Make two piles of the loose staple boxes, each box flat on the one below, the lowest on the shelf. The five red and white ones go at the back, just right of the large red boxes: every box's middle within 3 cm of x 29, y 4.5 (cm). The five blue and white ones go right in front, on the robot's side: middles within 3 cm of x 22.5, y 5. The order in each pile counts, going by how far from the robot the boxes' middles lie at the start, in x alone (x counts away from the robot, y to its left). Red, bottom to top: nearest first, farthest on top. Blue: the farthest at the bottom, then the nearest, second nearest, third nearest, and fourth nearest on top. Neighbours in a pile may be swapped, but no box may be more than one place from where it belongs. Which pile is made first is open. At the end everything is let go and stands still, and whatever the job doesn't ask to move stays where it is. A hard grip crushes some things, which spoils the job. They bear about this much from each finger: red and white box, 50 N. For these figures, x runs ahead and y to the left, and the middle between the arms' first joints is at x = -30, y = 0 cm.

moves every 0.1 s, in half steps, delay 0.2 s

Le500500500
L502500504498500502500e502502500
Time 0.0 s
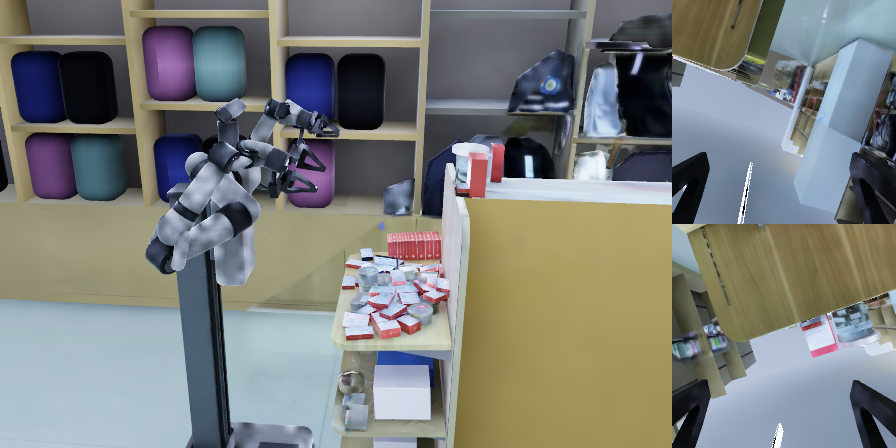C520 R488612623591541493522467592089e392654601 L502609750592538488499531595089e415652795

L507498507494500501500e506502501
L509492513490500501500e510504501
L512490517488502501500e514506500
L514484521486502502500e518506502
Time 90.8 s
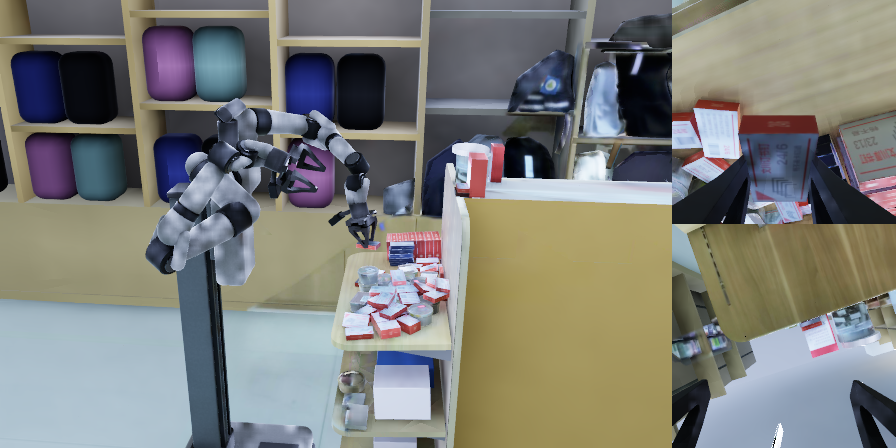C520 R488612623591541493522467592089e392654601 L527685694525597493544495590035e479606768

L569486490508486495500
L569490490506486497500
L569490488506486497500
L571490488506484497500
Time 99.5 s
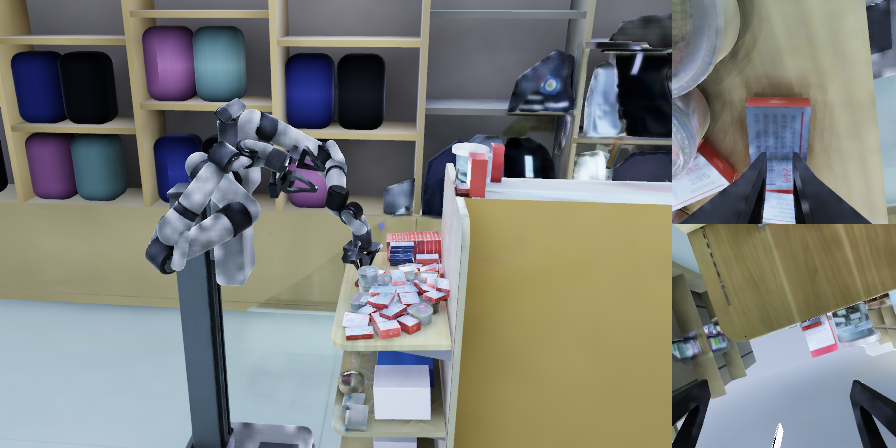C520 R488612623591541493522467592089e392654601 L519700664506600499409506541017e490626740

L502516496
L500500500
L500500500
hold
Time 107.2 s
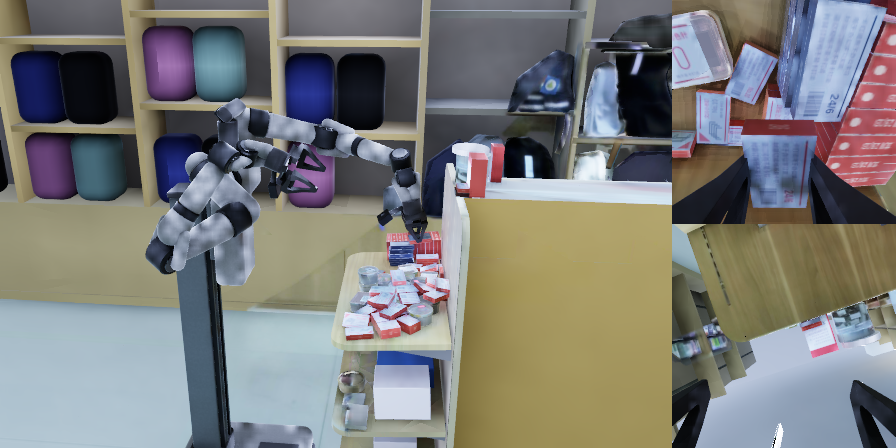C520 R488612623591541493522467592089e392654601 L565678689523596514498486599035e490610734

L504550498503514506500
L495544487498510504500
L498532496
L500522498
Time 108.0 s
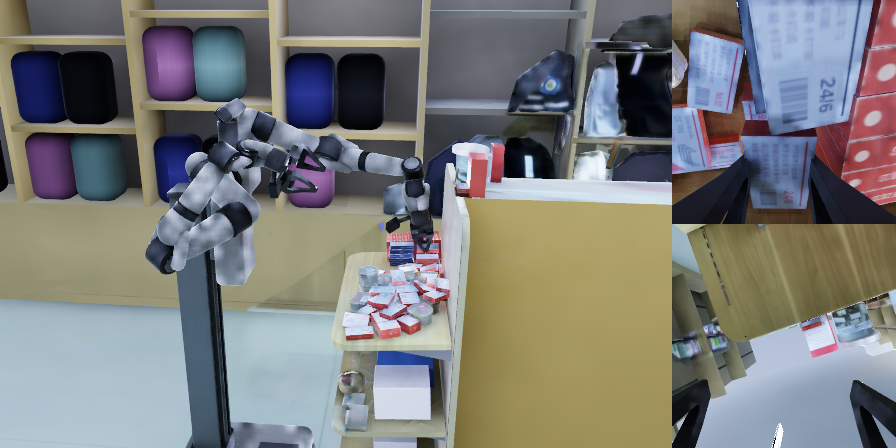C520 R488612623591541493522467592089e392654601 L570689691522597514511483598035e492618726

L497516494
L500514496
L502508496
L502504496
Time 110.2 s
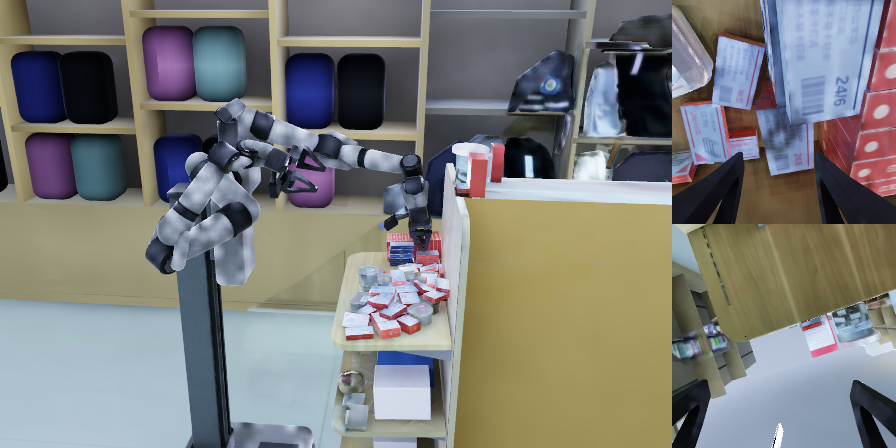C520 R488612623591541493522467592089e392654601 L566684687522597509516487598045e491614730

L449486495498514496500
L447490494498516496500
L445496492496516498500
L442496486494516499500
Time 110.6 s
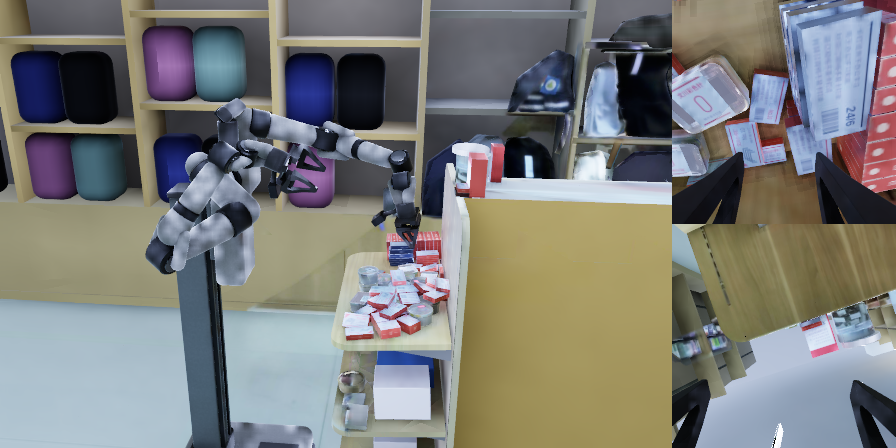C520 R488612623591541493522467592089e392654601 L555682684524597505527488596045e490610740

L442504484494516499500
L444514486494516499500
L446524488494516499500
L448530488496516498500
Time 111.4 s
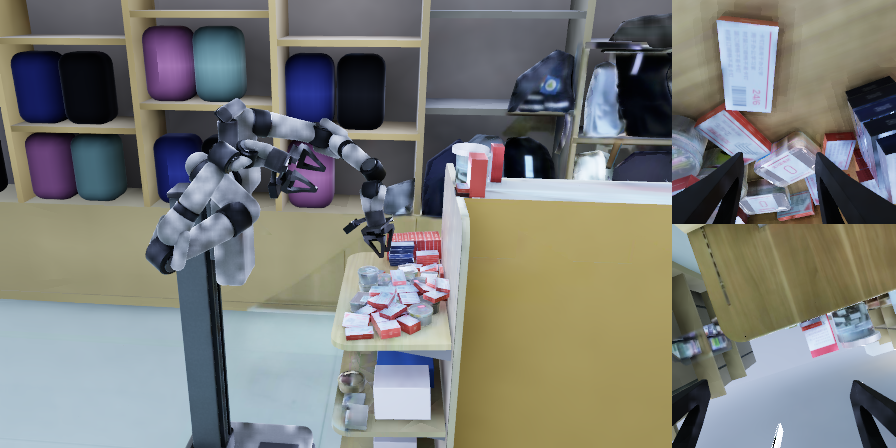C520 R488612623591541493522467592089e392654601 L534688676525596492548495587045e487611752

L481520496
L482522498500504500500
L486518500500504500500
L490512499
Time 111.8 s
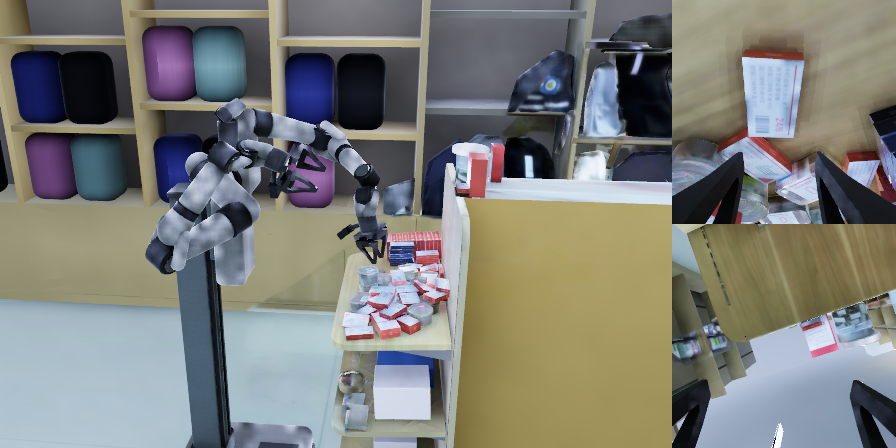C520 R488612623591541493522467592089e392654601 L530692675525596490551495586045e487613753

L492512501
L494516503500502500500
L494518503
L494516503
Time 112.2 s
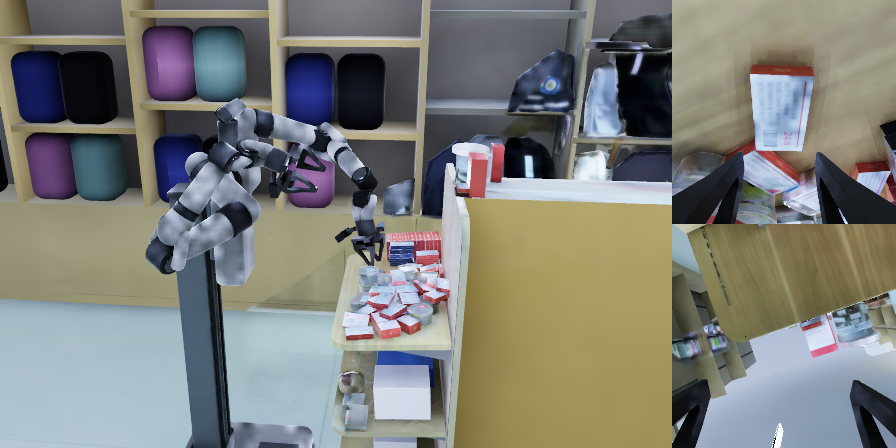C520 R488612623591541493522467592089e392654601 L528694674525596489553496585045e487614754

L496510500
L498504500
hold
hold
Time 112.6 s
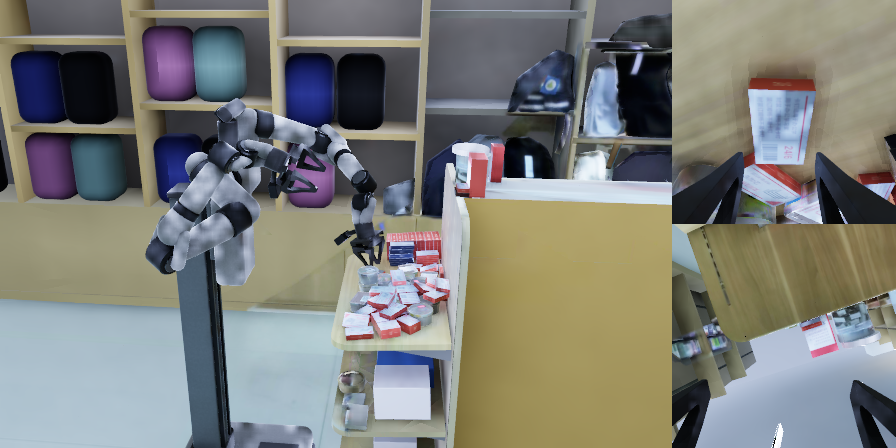C520 R488612623591541493522467592089e392654601 L528696675525596489553496585045e487615754

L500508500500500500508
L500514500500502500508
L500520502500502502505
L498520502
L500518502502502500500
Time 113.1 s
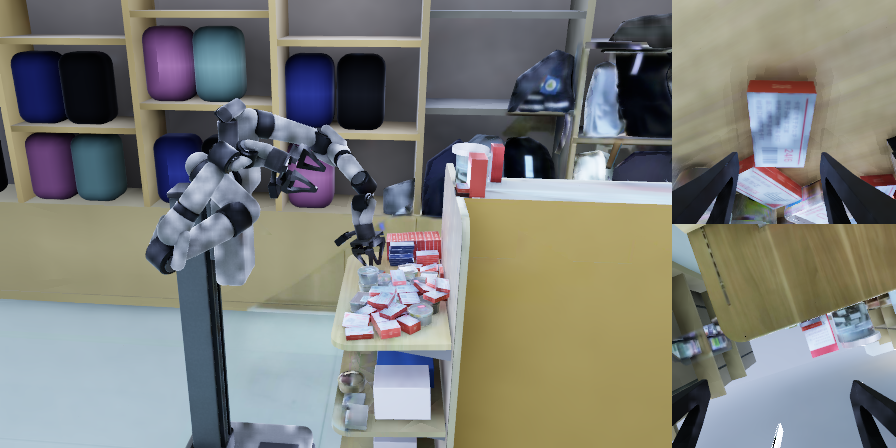C520 R488612623591541493522467592089e392654601 L528698674525596488554496584051e487616754

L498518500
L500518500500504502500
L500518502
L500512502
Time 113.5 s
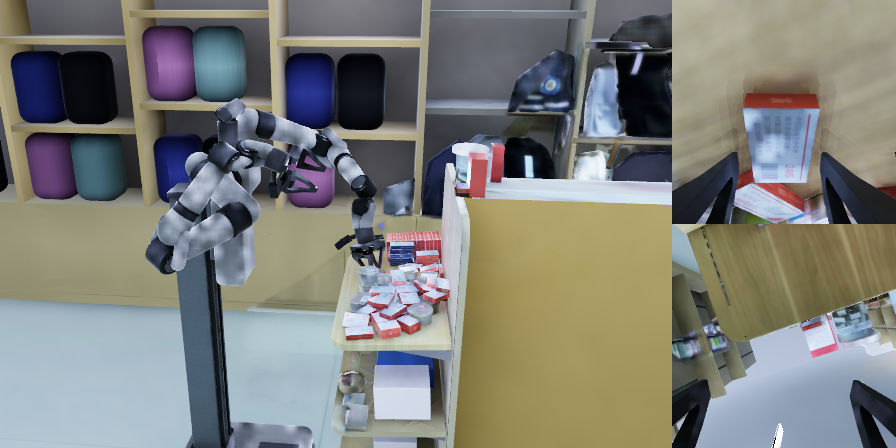C520 R488612623591541493522467592089e392654601 L528701674524596488555496583051e487618753

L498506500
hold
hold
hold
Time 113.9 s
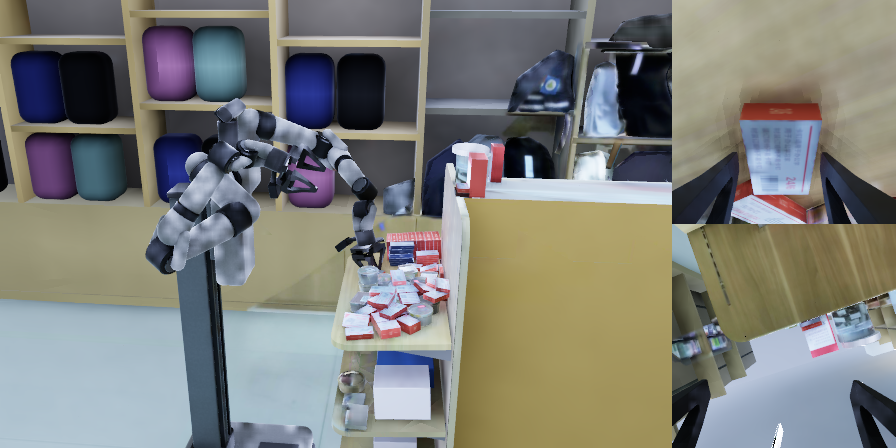C520 R488612623591541493522467592089e392654601 L528702674524596488556496583051e487619753

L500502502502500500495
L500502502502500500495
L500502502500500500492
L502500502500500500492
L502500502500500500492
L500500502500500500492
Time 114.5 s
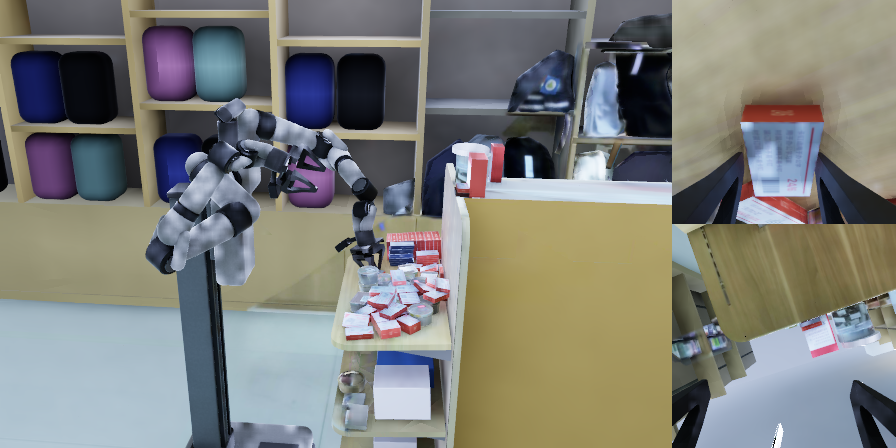C520 R488612623591541493522467592089e392654601 L528702674524596488556496583040e488619753

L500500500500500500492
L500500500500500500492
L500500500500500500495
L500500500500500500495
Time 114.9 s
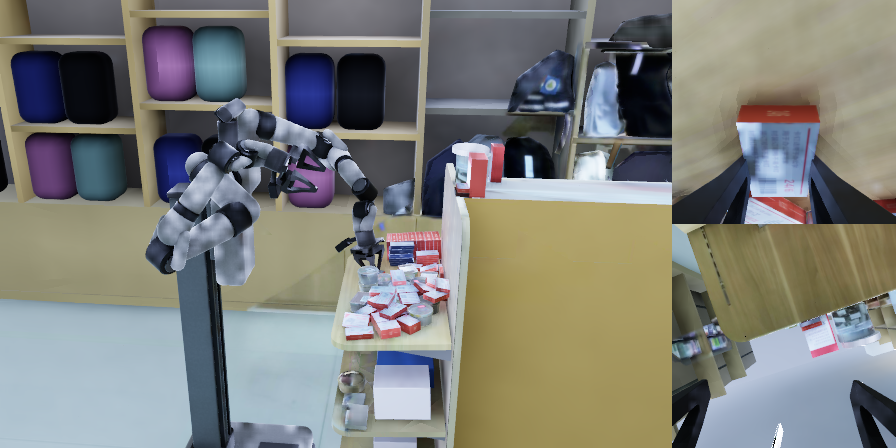C520 R488612623591541493522467592089e392654601 L528703675524596488556496583035e488619753

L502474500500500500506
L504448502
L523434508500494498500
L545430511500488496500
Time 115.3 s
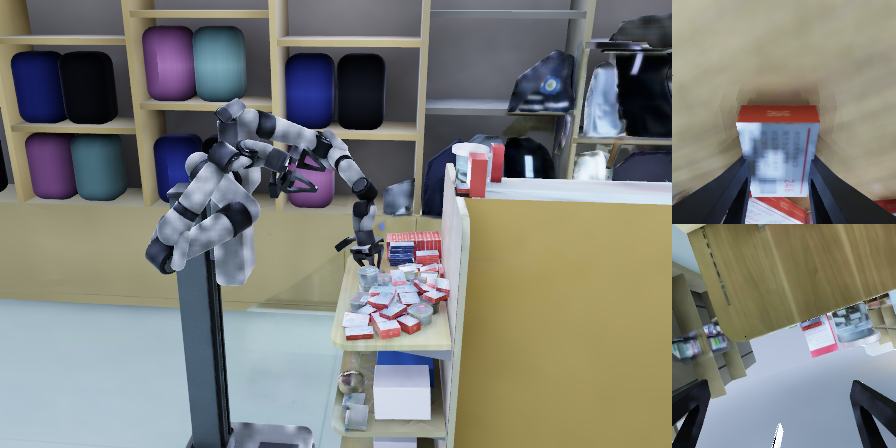C520 R488612623591541493522467592089e392654601 L527700675522597488556497582035e487617753

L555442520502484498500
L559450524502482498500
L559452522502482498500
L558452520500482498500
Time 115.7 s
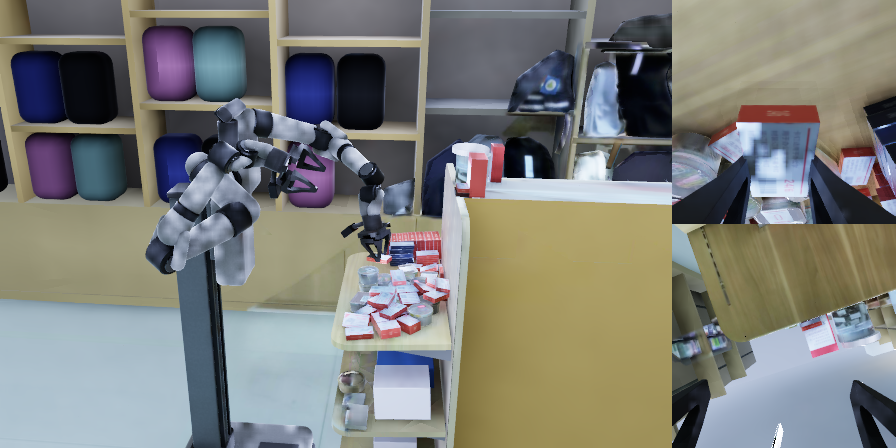C520 R488612623591541493522467592089e392654601 L536688677524597489549498587035e487612753

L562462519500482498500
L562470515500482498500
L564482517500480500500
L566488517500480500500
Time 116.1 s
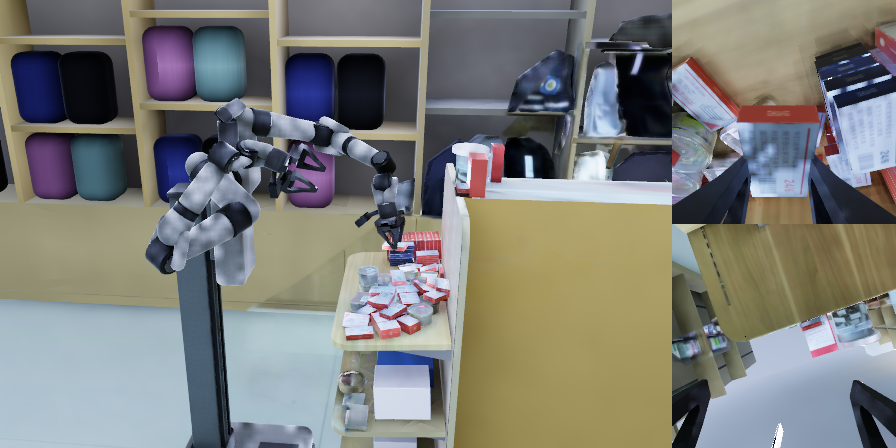C520 R488612623591541493522467592089e392654601 L548681682526596492537498593035e488609750

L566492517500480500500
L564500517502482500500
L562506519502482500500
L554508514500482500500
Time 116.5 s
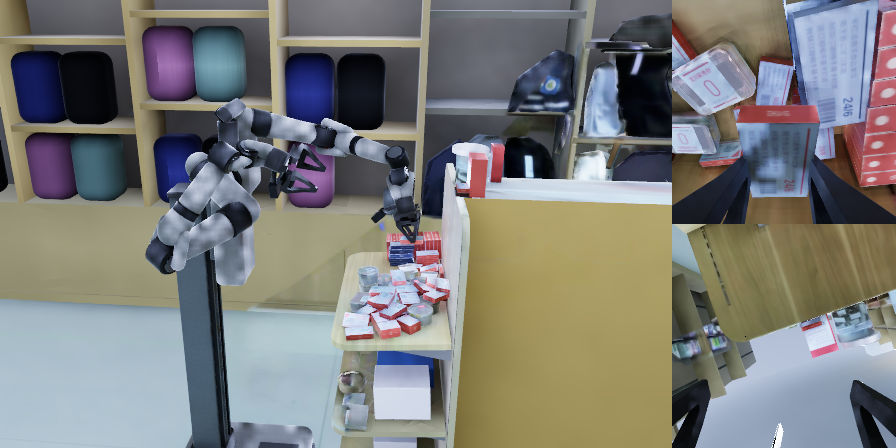C520 R488612623591541493522467592089e392654601 L562679686526596494523499597035e489610744

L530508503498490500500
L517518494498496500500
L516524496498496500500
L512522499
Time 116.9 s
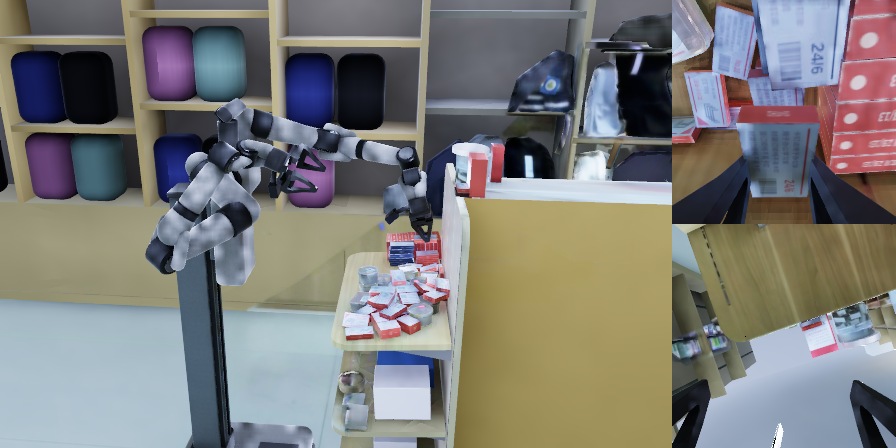C520 R488612623591541493522467592089e392654601 L571681689528596497515499599035e491613737

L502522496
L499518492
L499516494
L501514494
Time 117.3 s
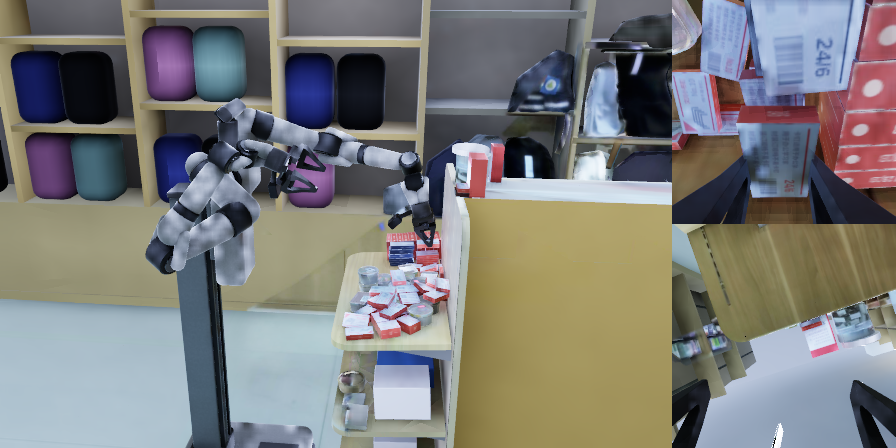C520 R488612623591541493522467592089e392654601 L572685690527596498513499599035e492615734

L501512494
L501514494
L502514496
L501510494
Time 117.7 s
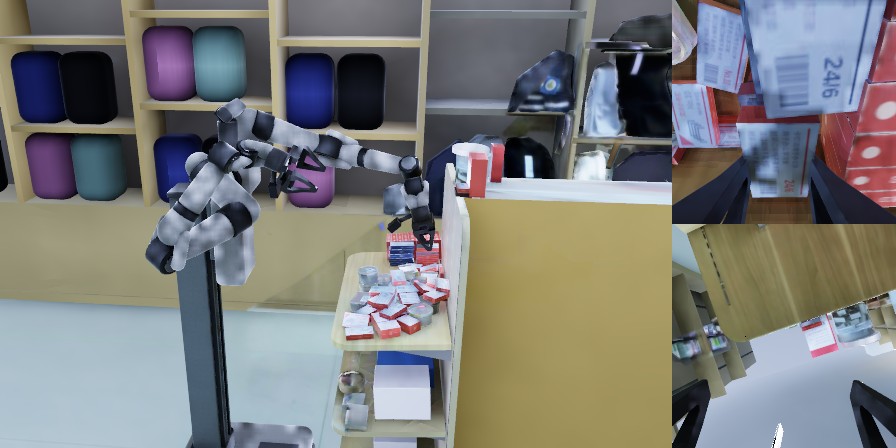C520 R488612623591541493522467592089e392654601 L572688690527596498513499599035e492617734

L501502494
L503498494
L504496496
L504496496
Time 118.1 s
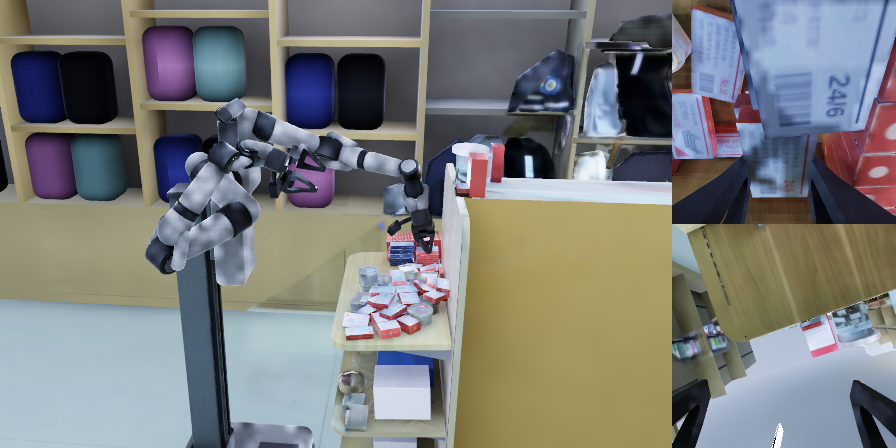C520 R488612623591541493522467592089e392654601 L572690690527596498514499599035e492618734

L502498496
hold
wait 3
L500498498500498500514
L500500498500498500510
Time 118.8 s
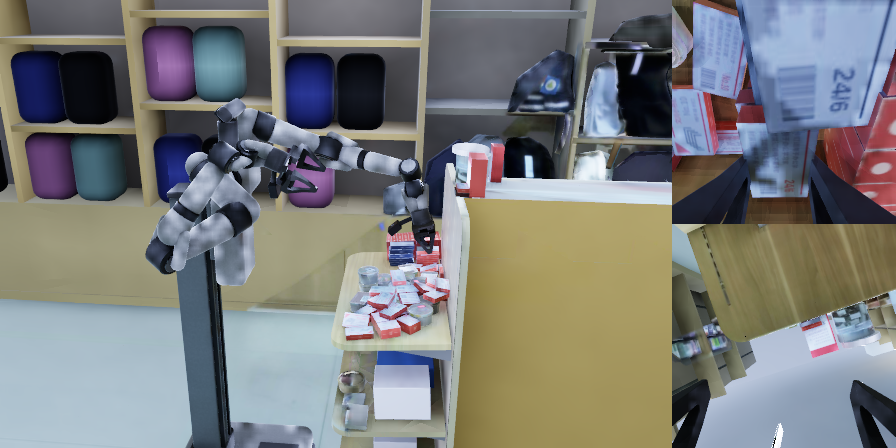C520 R488612623591541493522467592089e392654601 L572690690527596497513499599035e492618734

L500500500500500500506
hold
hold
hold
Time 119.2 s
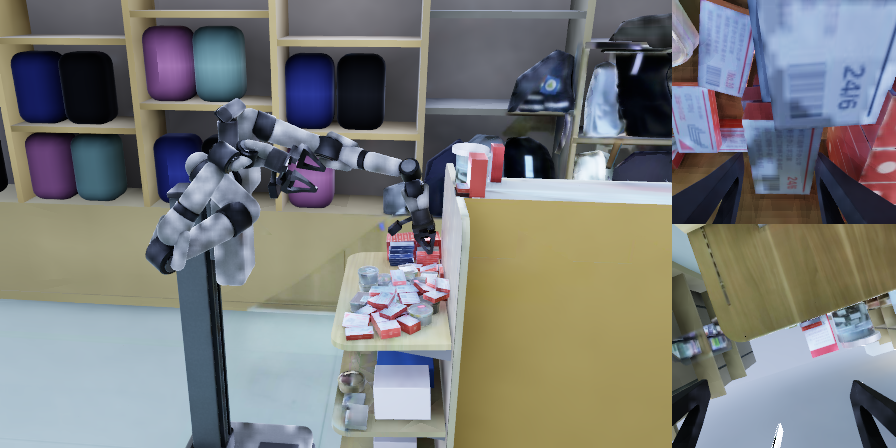C520 R488612623591541493522467592089e392654601 L572690689527596496512500599045e492617734

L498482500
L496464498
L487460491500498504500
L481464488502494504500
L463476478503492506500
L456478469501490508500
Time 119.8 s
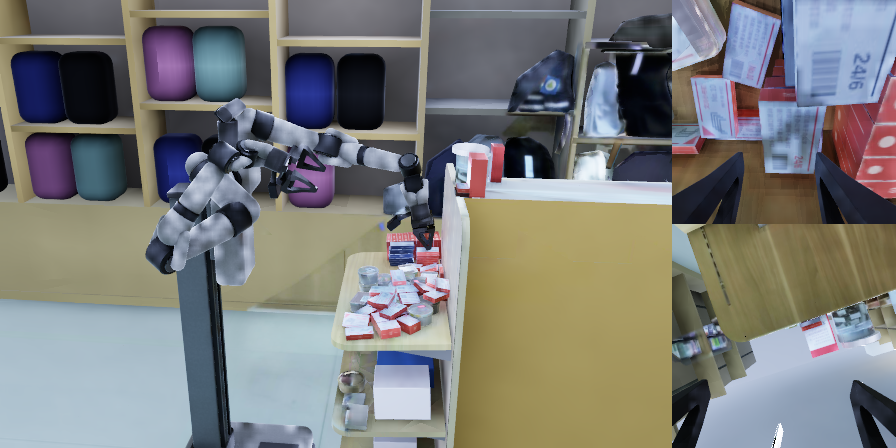C520 R488612623591541493522467592089e392654601 L569684686525597496511501599045e491614734

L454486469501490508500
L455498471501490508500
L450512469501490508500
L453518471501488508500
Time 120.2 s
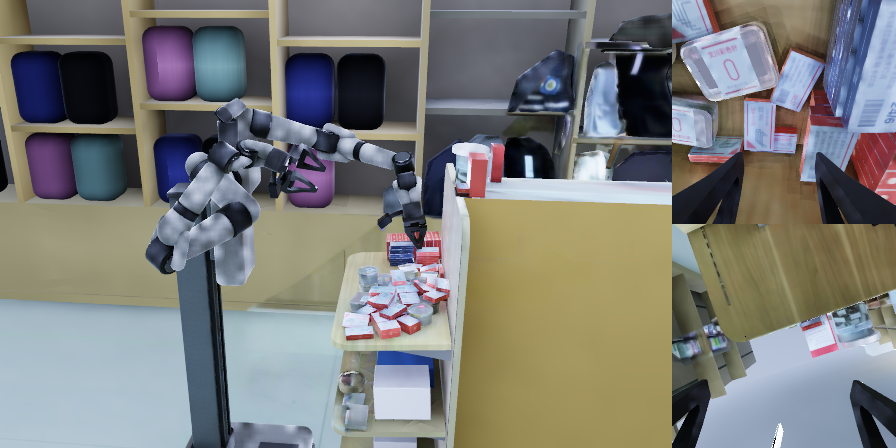C520 R488612623591541493522467592089e392654601 L559682677519598497505502600045e490612737

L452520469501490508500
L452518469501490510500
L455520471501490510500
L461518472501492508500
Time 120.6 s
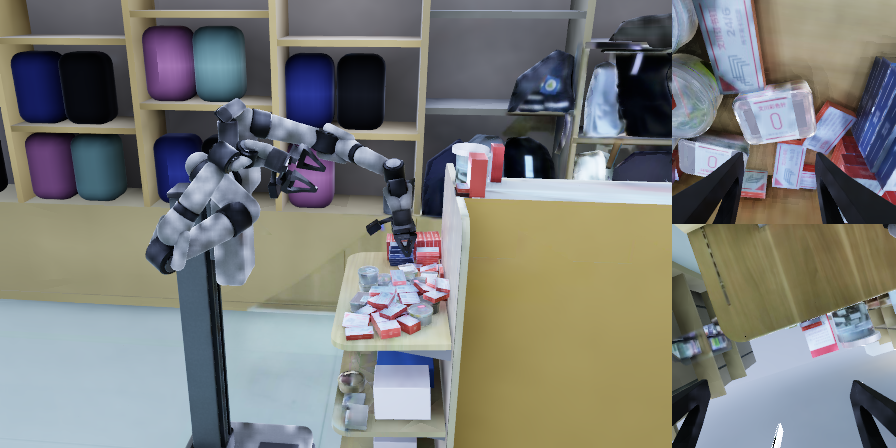C520 R488612623591541493522467592089e392654601 L550685670514599498498502600045e490612738

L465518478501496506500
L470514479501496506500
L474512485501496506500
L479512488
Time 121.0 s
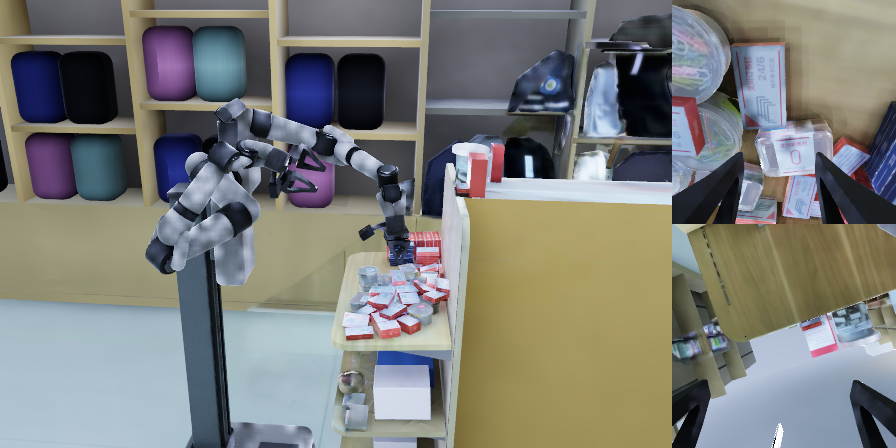C520 R488612623591541493522467592089e392654601 L544688666510599499493502600045e490613737

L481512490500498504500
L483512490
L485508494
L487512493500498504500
